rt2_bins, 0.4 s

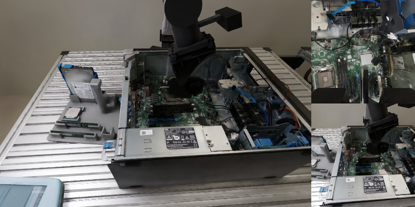R 414 179 190, 2 41 -91, 93 32 16, 12. Camera 747 245 451, -64 -26 -73, -39 92 2

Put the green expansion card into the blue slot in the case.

0 132 127 101 123 139 140 255
